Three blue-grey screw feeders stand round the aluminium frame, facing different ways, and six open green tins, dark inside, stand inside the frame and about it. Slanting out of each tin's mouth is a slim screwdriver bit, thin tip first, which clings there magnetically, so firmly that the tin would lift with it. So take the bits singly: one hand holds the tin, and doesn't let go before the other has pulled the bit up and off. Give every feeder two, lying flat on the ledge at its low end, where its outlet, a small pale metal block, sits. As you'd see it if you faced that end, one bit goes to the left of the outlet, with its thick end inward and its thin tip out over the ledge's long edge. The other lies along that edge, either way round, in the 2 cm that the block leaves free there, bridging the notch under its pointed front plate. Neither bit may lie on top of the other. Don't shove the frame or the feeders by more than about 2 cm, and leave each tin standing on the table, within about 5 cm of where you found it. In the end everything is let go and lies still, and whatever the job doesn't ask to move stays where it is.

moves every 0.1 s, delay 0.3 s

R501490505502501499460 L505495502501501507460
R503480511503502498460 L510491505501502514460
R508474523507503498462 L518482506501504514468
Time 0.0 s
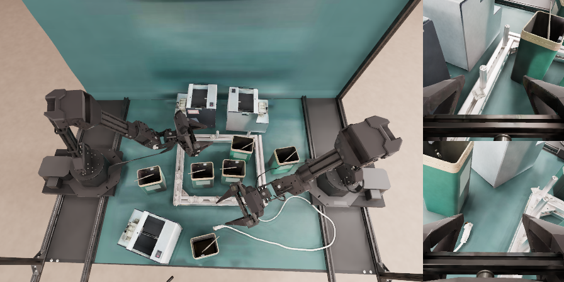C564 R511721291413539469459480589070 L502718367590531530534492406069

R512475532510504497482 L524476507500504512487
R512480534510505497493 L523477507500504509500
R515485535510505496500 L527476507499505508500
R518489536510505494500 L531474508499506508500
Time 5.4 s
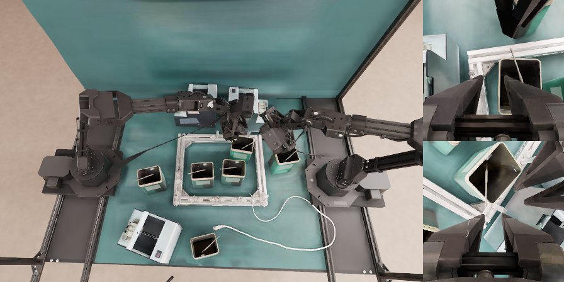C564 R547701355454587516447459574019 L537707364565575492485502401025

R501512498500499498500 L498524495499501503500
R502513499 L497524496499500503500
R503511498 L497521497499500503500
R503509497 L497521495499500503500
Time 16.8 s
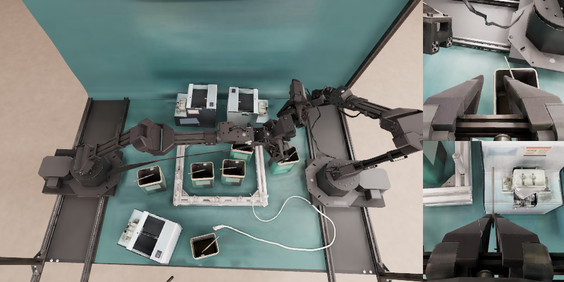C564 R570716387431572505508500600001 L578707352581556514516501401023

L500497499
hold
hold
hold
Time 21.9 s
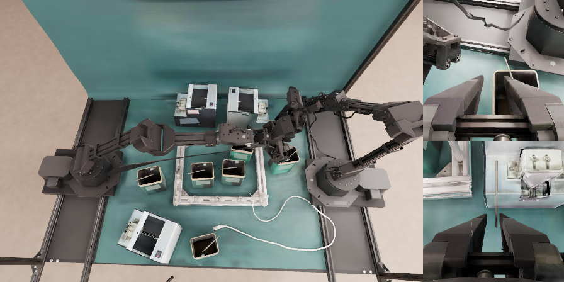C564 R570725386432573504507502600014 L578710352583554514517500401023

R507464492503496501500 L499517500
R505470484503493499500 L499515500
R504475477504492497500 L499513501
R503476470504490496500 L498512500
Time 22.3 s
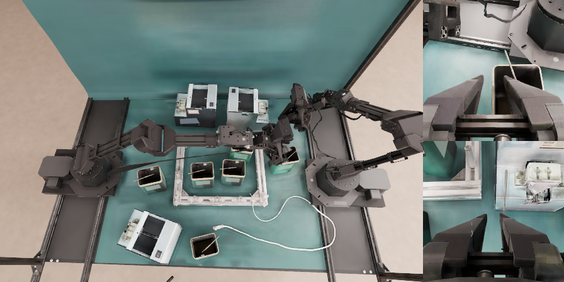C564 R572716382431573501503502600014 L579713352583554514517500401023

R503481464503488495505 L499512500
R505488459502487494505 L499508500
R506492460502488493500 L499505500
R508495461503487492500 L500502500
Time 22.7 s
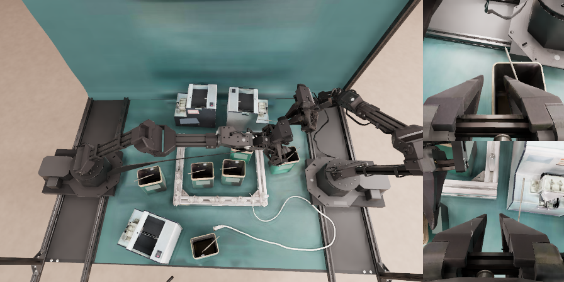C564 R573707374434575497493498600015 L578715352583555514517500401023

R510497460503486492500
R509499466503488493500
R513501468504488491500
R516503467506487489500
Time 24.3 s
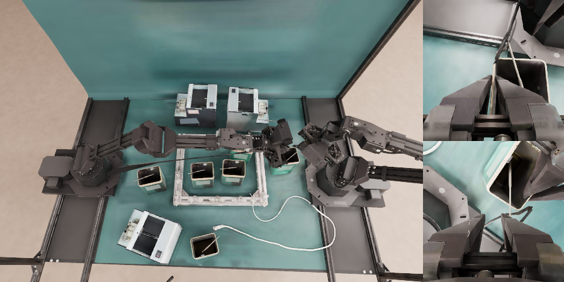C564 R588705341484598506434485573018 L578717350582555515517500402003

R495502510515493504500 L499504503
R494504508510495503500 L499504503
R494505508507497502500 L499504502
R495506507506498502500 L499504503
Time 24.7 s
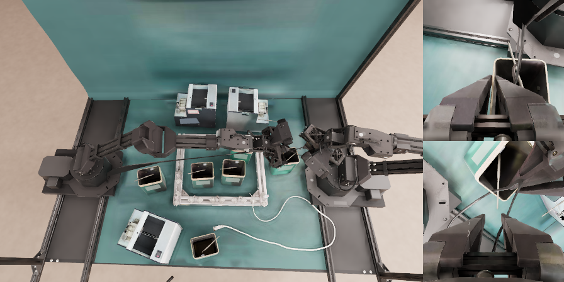C564 R587704344480595525426468559018 L578717350583555515517500402003

R495506506505498502500 L499504503
R496504504503499501500 L499503503
R497502503 L499504504
R497500502 L499504504
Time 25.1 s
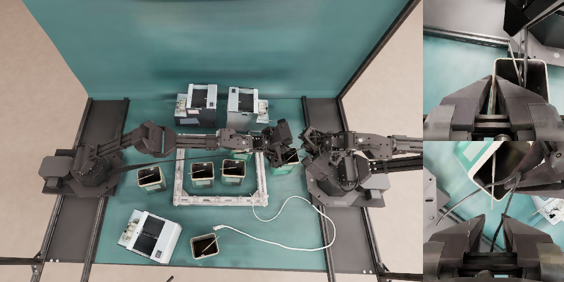C564 R587706346476592532424462553018 L578717350583555515517500402003

R497499502 L499504503
R497500502 L499504503
R497500502 L499505503
R498500501 L499505503
L499504503
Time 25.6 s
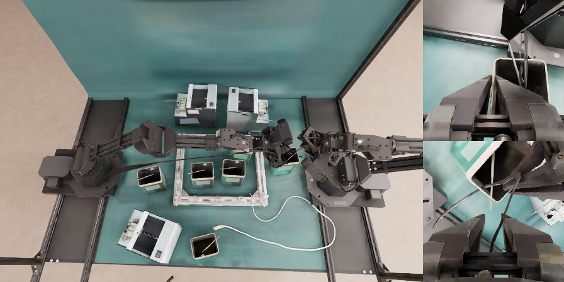C564 R586707346475591533424460552018 L578717350583555515517500402003

L499503503
L499505503
L499503503
R499498500 L499503503
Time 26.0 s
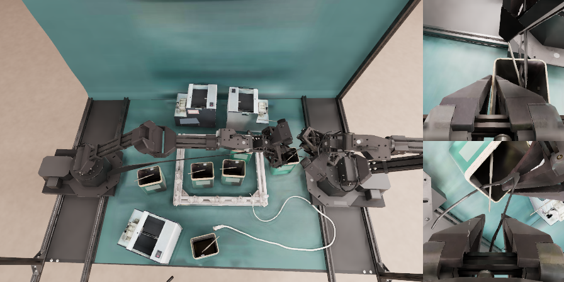C564 R586707347476591534424460552018 L578717350583555515517500402003

L499503503
L499503503
R499501497500504501500 L499503503
R499503493500507501500 L499505503
R498506495501505500500 L499505503
R498509500 L499503503
R500508503 L499503503
R502510504 L499505503
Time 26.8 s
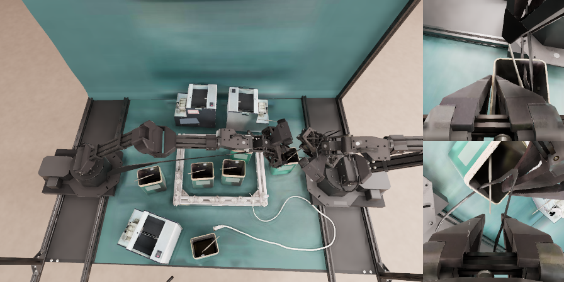C564 R585707345476591535428459556018 L578717350583554515518500402003

R503511504 L499503503
R502512505 L499505503
R503511504 L499503503
R503510504 L499503503
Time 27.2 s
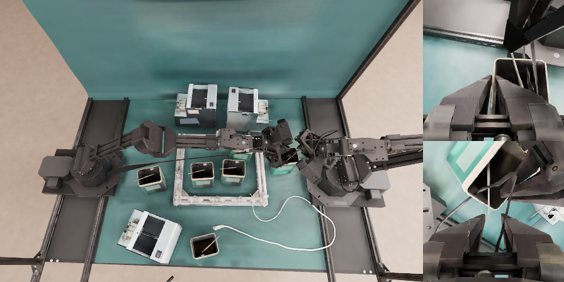C564 R584708345476590536428459556018 L578717350583554515518500402003

R503511504 L499504503
R503509504 L499505503
R504507503 L499503505
R504505502 L499505504
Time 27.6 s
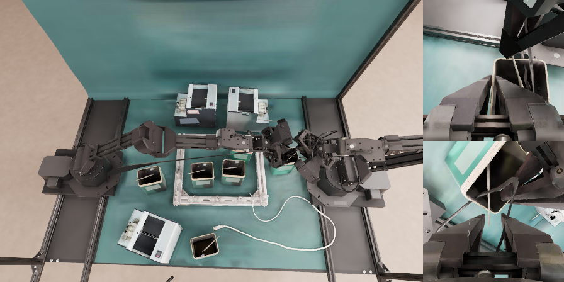C564 R583711346476590536428459556018 L578717350583554515518500402003

R505505502 L499503503
R504505502 L499503503
R504505502 L499505503
R503504501 L499503504
R502502501 L499503503
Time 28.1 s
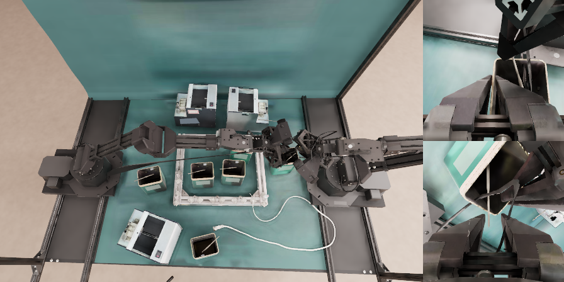C564 R583712347476590536428459556018 L578717350583554515518500402003

L499505504
L499504503
L499505503
L499505504
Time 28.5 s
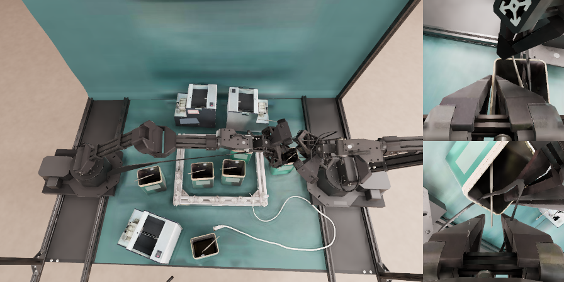C564 R584713347477590536428459556018 L578717350583554515518500402003

L499503503
L499505503
L499504503
R500500500499500500482 L499503503
R501500500499500500482 L499503503
R500500500500500500494 L499505503
L499505503
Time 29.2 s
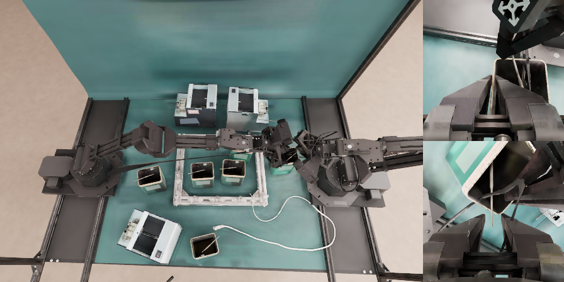C564 R584713347477591536428460556013 L578717350583554515518500402003

L499503503
L499503503
L499505503
L499505503
R501497501 L499503503
R503494502 L499503503
R505491504 L499504503
R507487505 L499505503
R506490505 L498505503
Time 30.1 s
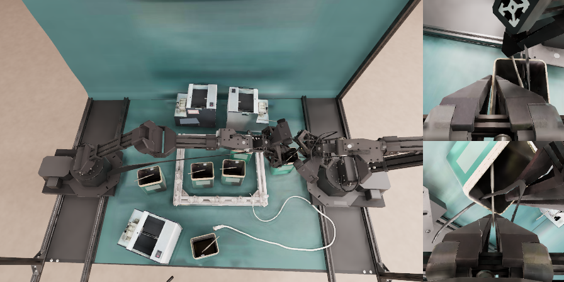C564 R584713347477591536428460556001 L579717351583554515518500402003

R503494503 L498506502
R498495500 L499503502
R497495499 L498504503
R497495499 L498504503
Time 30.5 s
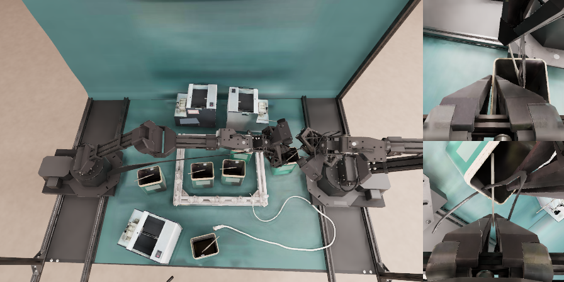C564 R587711349479591536427460556001 L579716351583554515517500402003

R498495499 L498504503
R498497499 L498503503499500501522
R498498500 L499499502499500501522
L498500503500500501516
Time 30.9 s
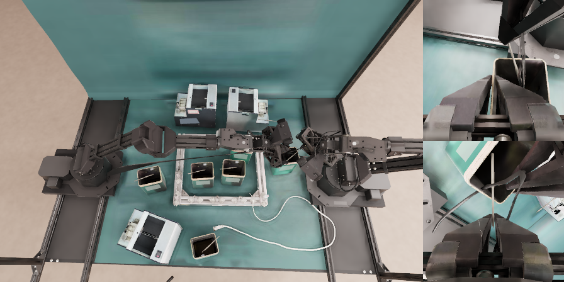C564 R587710349478591536427460556001 L579716351583554515517500402003

L500500497
R501486501 L500493496
R502471501499500499500 L500487495
R506468503497495494500 L501477495
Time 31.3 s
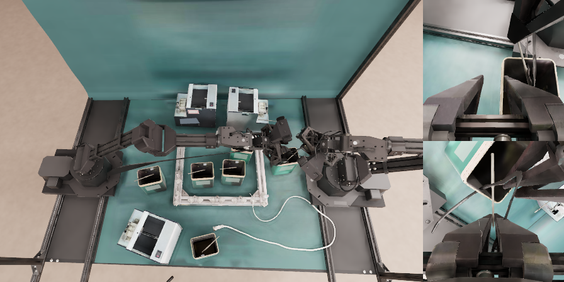C564 R586709349478591536428460556001 L578717353582555515519499402024

R510471504495491490500 L502466496
R506481506493488489500 L502458495
R499490506491487489500 L501456495500501496500
R490496510491487491500 L488458488497499499500
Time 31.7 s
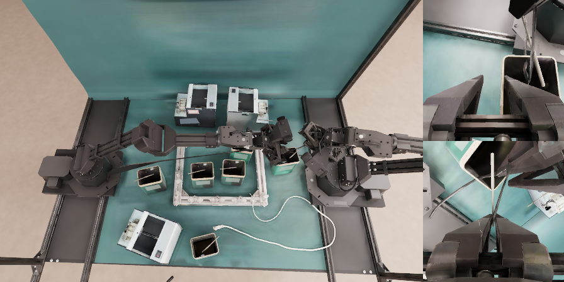C564 R587701349480592533423464552001 L577716353580557515518501402024

R484498514491488494500 L477455481493498501500
R482499515492489496500 L471458477491498503500
R479499520493490498500 L468465473491498504500
R478500525493490500500 L466472472491498505500
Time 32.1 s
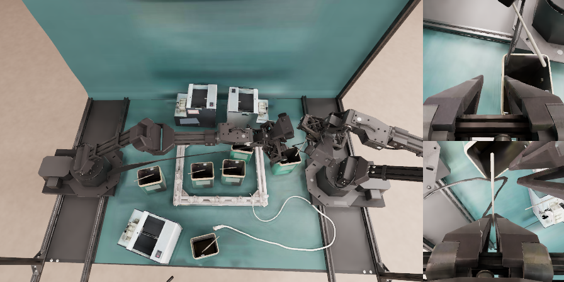C564 R587697352487597522411479541001 L574711353578561515520499402024

R477501529493491501500 L464472473491497505500
R483500521495495501500 L474475478493498503500
R484501522496495501500 L474476480494498503500
R483501526497494502500 L469480481493497504500
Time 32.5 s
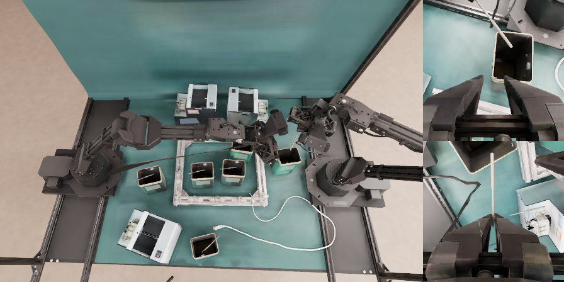C564 R580697360487599512406484529001 L562705347571569512524492403024

R482503533496494502500 L463478477492497505500
R487501524497496502500 L473479481494498503500
R488502524498496503500 L473481480494498503500
R487503528498495503500 L468483480493497505500
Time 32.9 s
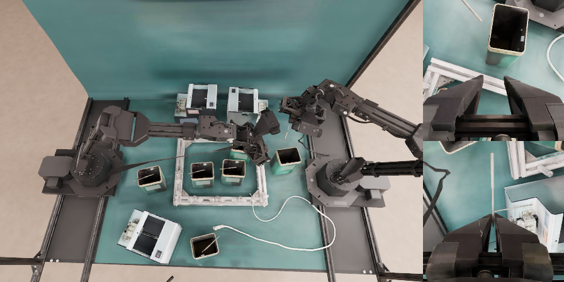C564 R574697370486599506404485522001 L551703343564576509529487405024

R487504534498495503500 L462483478492496506500
R491503525498497503500 L473483483495497504500
R492503525499497504500 L472487483495497504500
R491505529499497504500 L467489483495497505500
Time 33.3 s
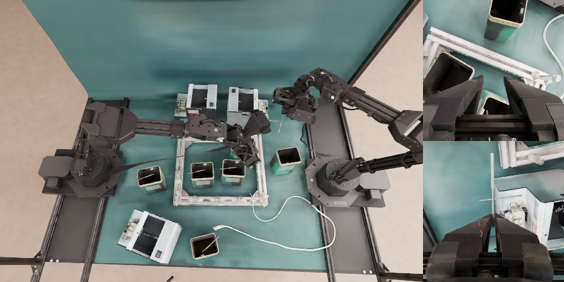C564 R570699380484599502403483516001 L540700339557582506535483408024

R491508535499496504500 L461487483494496506500
R494505525499498503500 L472488484495498504500
R496506522500498503500 L474492485496498503500
R495506520500498503500 L474495487496498503500
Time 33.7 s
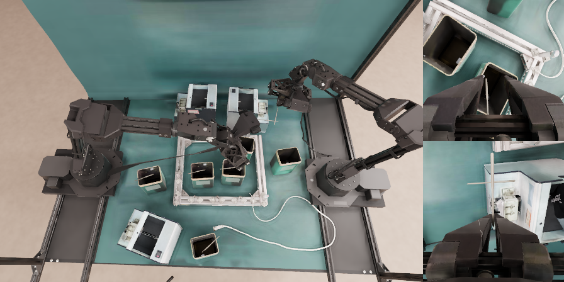C564 R567702391480598499403481512001 L528698335549587504541481411024

R497507520500498503500 L474495486496498503500
R498505517500498503500 L479495487497498503500
R498503514500498503500 L483496489497499503500
R499499508 L489496491
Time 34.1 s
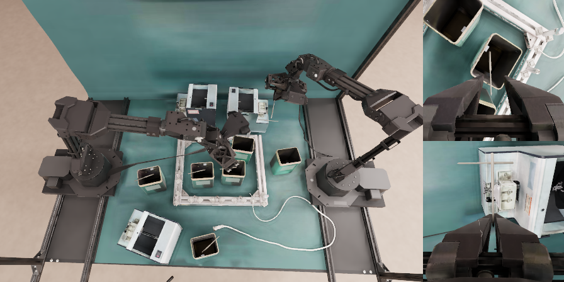C564 R566706400478598498403478509001 L518698333543590502546480413024

R499500505 L493498492
R499501503 L495500492499500500500
R500501504 L495501492
R500501504 L495501492499499500500
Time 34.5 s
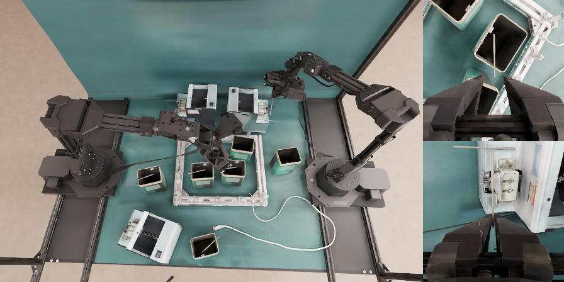C564 R566708405476597497403477507001 L512698331539592501548480415024

R500501503 L496500492
R499501503501499502500 L496501493499500500500
R499499502 L497499493
R500497501 L499497494
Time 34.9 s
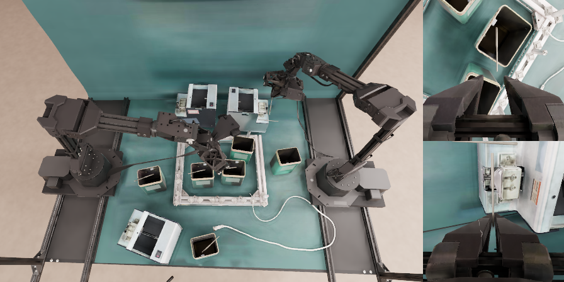C564 R566711407476597497403477507001 L510700331537593501550481415024

R500495499 L501496494
R500494499 L502495495
R500494498 L502495495
R500494499 L501496495
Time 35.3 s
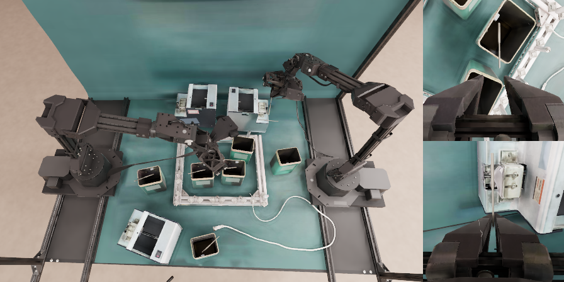C564 R566712408476597497403476506001 L508701330536593501550481416024

R500494499 L501498497
R500495499 L501498498
R500495499
R501496499
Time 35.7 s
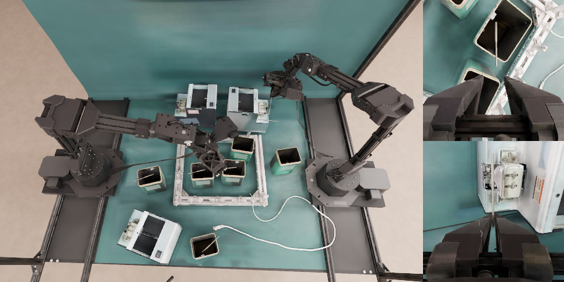C564 R566712408475597496403476506001 L508700329537593500549480415024

hold
hold
hold
hold
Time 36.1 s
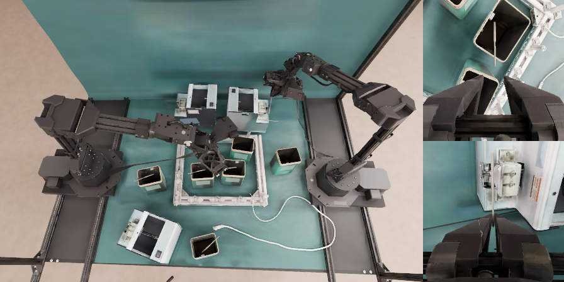C564 R565711408475597498403475506001 L508700329538593500549480415024

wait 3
R500509500500501500500
R499518502500502500500
R498524504
R498527504
R499521502
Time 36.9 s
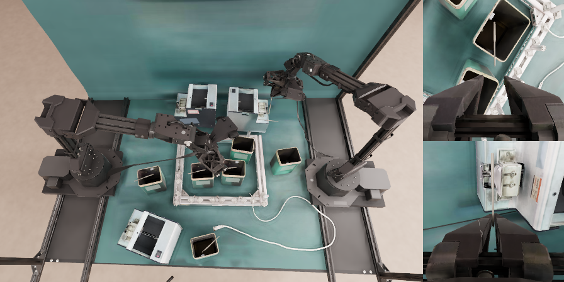C564 R566711408474597498404474506001 L508700329538593500549480415024

R498519501
R498518502
R497518502
R497518500
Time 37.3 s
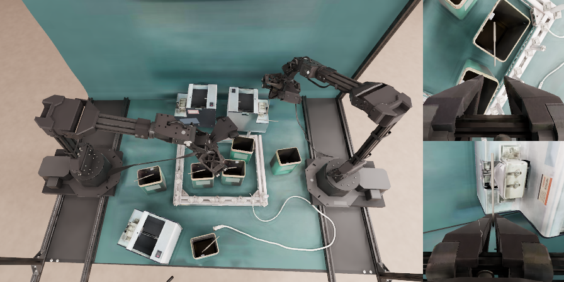C564 R565717409474597499404474507001 L508700329538593500549480415024

R498517499
R497517498
R498515497497499499500
R497515497497499499500
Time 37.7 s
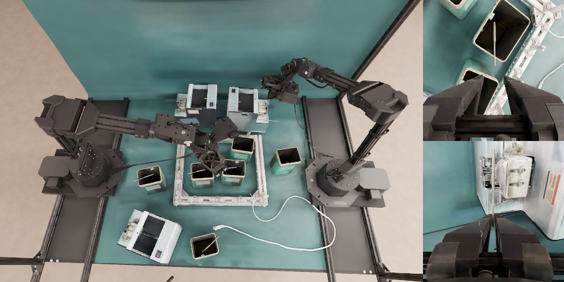C564 R565720411474596500404474508001 L508700329538593500549480415024

R497515497
R498513497
R498511496
R498509496
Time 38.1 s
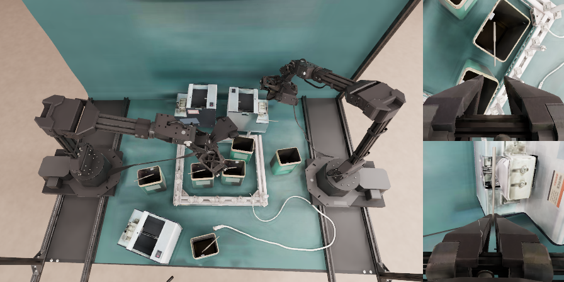C564 R564722412473596500404474508001 L508700329538593500549480415024

R498509496
R498509496
R499508495
R498507495
R498505496
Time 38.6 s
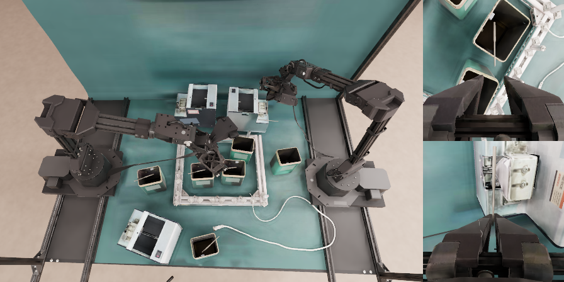C564 R564723412473596499404474508001 L508700329538593500549480415024

R498502498
R498501498
hold
hold
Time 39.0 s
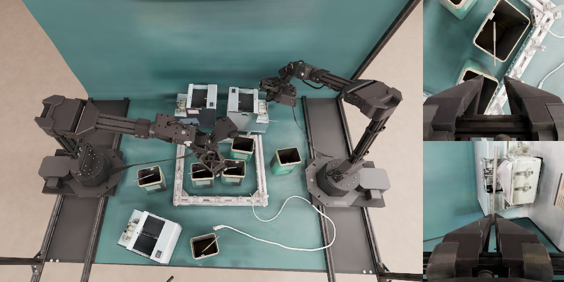C564 R564725411474597498404474508001 L508700329538593500549480415024

hold
R501499500501500500514 L499498501
R500499500500500500511 L498496501
R501500500500500499508 L500501501
R504501500 L503505501
